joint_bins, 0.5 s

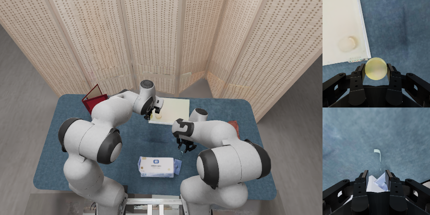R joints 11 -12 -4 -166 20 137 -19, 262 -178 97, -29 22 -93, -59 -80 0, 32. L joints -21 6 -4 -133 0 138 36, 468 33 162, -1 0 -100, -96 27 1, 40. Camera -137 -27 1261, 52 -1 -86, -1 -100 1

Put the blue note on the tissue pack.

127 128 129 128 128 128 128 96 128 128 128 128 128 128 128 1
